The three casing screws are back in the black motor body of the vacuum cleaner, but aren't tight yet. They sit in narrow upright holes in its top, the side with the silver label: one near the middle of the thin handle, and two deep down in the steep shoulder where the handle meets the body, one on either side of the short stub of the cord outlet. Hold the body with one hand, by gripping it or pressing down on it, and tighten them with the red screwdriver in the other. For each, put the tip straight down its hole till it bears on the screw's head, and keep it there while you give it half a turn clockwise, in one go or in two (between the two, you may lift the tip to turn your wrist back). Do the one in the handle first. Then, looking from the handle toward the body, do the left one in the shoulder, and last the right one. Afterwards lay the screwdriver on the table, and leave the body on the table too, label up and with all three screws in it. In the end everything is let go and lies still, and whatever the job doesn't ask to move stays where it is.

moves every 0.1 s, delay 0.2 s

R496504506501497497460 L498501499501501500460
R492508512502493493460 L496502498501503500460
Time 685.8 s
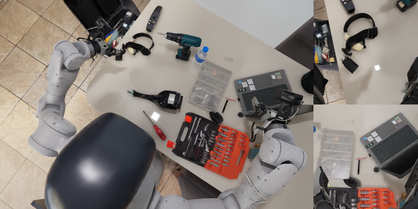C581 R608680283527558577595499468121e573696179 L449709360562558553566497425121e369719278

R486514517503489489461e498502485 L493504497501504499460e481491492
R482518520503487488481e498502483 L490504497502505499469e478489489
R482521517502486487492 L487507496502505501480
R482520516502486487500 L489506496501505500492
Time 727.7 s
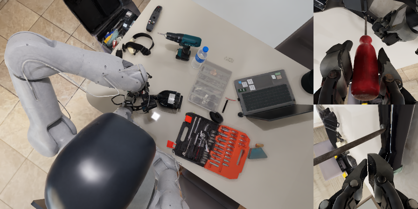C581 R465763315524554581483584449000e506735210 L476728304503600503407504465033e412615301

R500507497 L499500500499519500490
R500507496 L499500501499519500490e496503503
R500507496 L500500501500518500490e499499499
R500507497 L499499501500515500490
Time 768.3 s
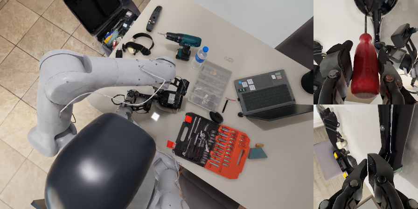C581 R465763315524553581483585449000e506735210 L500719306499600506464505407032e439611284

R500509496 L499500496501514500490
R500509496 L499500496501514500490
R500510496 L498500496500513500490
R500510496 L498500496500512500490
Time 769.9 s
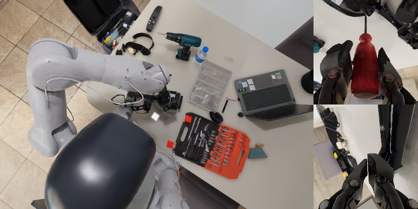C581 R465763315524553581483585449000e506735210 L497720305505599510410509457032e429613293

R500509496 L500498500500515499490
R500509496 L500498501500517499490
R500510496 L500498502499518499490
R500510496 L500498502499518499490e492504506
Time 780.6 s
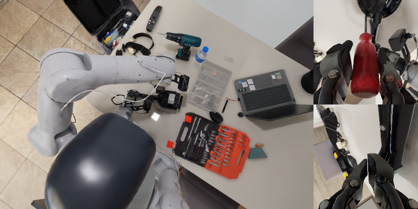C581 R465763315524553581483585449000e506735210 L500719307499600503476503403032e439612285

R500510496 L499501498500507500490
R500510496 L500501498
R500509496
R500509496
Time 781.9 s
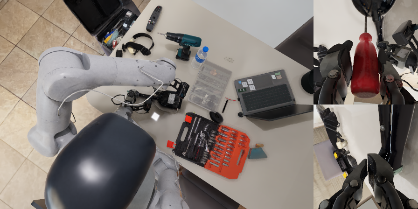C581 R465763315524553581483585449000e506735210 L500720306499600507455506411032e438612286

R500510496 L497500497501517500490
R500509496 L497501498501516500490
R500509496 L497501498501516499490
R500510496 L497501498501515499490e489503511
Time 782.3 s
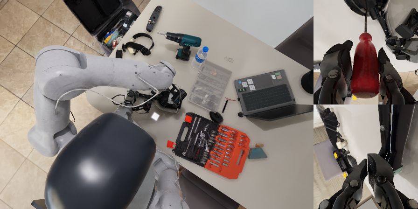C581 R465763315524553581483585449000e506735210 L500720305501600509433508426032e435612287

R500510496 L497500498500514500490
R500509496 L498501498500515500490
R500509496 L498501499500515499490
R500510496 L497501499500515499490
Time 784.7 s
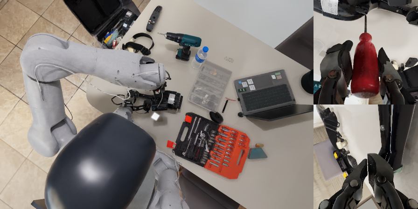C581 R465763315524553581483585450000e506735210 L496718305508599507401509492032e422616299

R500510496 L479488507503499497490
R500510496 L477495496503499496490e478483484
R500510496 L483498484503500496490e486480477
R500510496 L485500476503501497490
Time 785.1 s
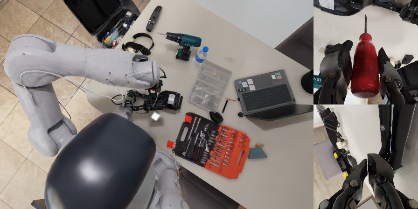C581 R465763315524553581483585450000e506735210 L491713305511599508401512492032e417610294

R500510496 L490500478503500497490
R500510496 L495499486
R500510496 L500497496498478496490
R500510496 L503497502494456494490
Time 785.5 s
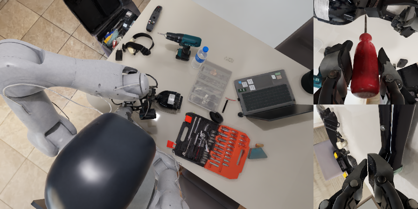C581 R465763315524553581483585450000e506735210 L485714296514598510402515492032e414604286

R500510496 L500497506493448495490
R500510496 L500497506493448495490
R500510496 L501496506494448495490
R500510496 L501497505493449495490
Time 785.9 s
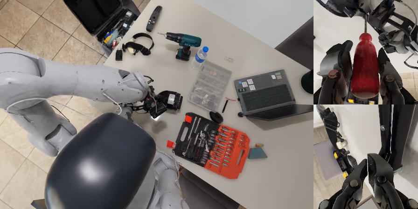C581 R465763315524553581483585450000e506735210 L485714294516598508425517436032e417600279

R500510496 L501497503493449495490e498500501
R500510496 L500498503492449495490e495502508
R500510496 L501498498491450495490
R500510496 L501499499491450495490
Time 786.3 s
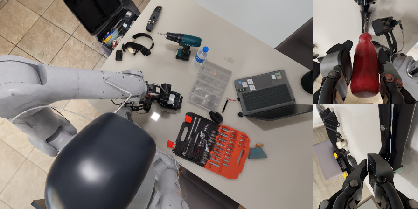C581 R465763315524553581483585450000e506735210 L484714296517598510494512401032e418599274

R500510496 L501498499491450494490e492504513
R500510496 L502498499491449494490e490506517
R500510496 L503499497490450494490
R500510496 L503499497491450494490
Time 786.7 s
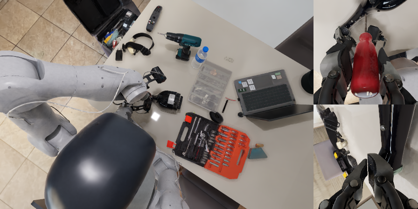C581 R465763315524553581483585450000e506735210 L484714296516598511565498424032e416600277

R500510496 L503498499492450494490
R500510496 L502498499491449494490
R500510496 L507497497494466498490
R500510496 L513496496497483502490
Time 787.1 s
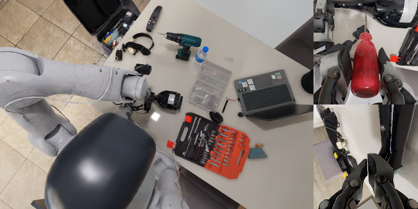C581 R465763315524553581483585450000e506735210 L484714295517598510598484489032e416600279

R500510496 L517495496498492502490
R500510496 L512496497499497500490
R500510496 L509498498499498500490
R500510496 L509498497499497501490
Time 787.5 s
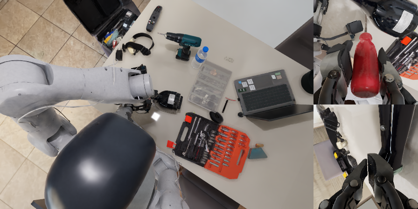C581 R465763315524553581483585450000e506735210 L488714293513599509598486516032e422600274

R500510496 L510497496499497501490
R500510496 L510497496499497501490
R500510496 L510497497499497500490e512500489
R500510496 L510497497499497500490e512500487
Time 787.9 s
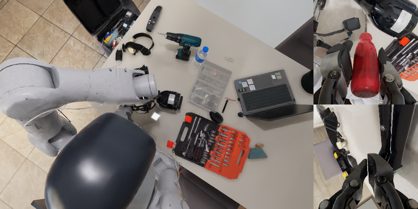C581 R465763315524553581483585450000e506735210 L490713292510599508597489521032e426600273

R500510496 L508497499499497500490
R500510496 L505497500
R500510496 L503498499
R500510496 L503498499
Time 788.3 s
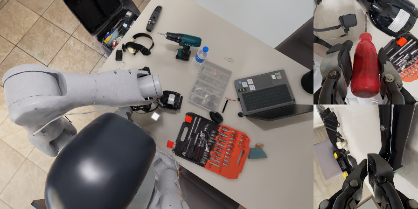C581 R465763315524553581483585450000e506735210 L492713291509599507596490525032e429600269

R500510496 L503498499
R500510496 L503498499
R500510496 L502498499
R500510496
R500510496
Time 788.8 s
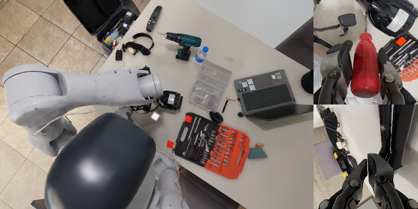C581 R465763315524553581483585450000e506735210 L493713291509599507596490525032e430600270

R500510496 L502502500
R500510496 L502505500
R500510496 L502506500
R500510496 L501507501
R500510496 L500507501
R500510496 L499507502e506501495
R500510496 L499507502e506501495
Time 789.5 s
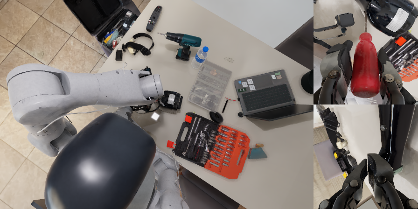C581 R465763315524553581483585450000e506735210 L494715291509599506596489525032e431601270

R500509496 L499507502
R500509496 L500506501
R500510496 L500506500
R500510496 L500506500
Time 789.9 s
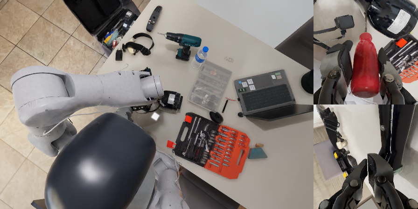C581 R465763315524553581483585450000e506735210 L494717291509599506596490525032e433601269

R500510496 L500504500
R500510496
R500509496
R500509496
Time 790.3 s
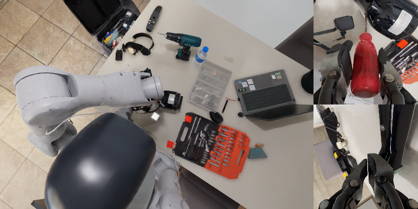C581 R465763315524553581483585450000e506735210 L494719291509599506596490525032e434602270

R500510496
R500510496
R500510496
R500510496
R500509496 L500501501500502500490
R500509496 L500501501501504500490
R500510496 L499501500500506500490
R500510496 L499502499500507500490
R500510496 L499502499500507500490
R500509496 L499502499500507501490
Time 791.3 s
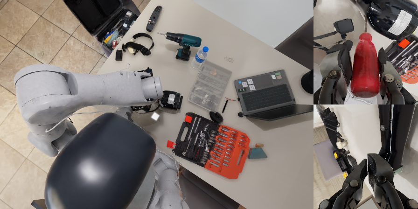C581 R465763315524553581483585450000e506735210 L494719292510599507598489518032e433602271

R500509496 L498502500500508501490
R500510496 L498502500500510500490
R500510496 L498502500499514500490
R500510496 L498502501499518500490
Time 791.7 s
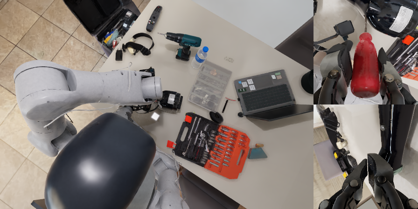C581 R465763315524553581483585450000e506735210 L494719292510599506599489508032e432603273

R500509496 L498502501499519501490
R500509496 L498502501500519501490
R500510496 L499502502500519501490
R500510496 L499502502499519501490
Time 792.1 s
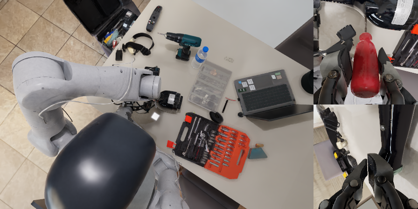C581 R465763315524553581483585450000e506735210 L493719293511599503598490483032e429604279

R500510496 L499502502499518501490
R500509496 L499502502500518501490
R500509496 L500501502500519501490
R500510496 L500501503500519502490
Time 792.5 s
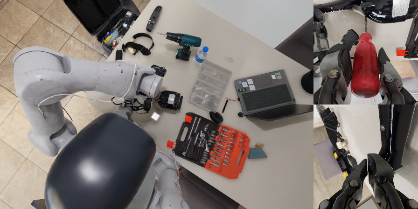C581 R465763315524553581483585450000e506735210 L493719294511599500590490457032e428605283

R500510496 L501502503500518502490
R500509496 L501502502500519502490
R500509496 L501502502501519502490
R500510496 L501502501501519502490
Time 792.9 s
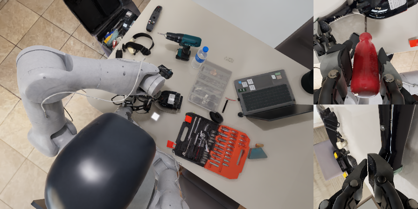C581 R465763315524553581483585450000e506735210 L494719295509600497575492434032e429606284

R500510496 L502502501501519502490
R500509496 L502502501501518502490e504505505
R500510496 L502502500501519502490e503505506
R500510496 L502502500501519502490
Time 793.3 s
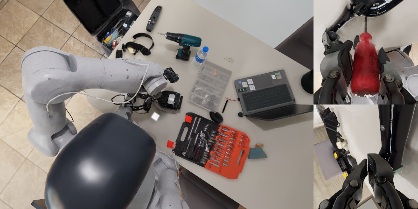C581 R465763315524553581483585450000e506735210 L495719295506600497554494416032e431607284

R500509496 L501502500501519501490
R500509496 L501501499502519501490
R500510496 L501501499502519502490
R500510496 L502502498502519502490
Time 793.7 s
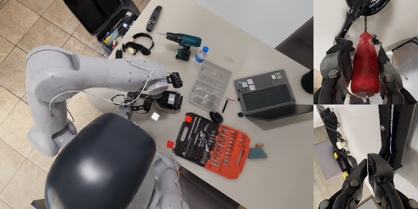C581 R465763315524553581483585450000e506735210 L496719295503600497529496404032e433609285

R500510496 L501502498502519502490
R500510496 L501502498502519501490
R500509496 L500502498502519501490
R500509496 L500502497502519501490
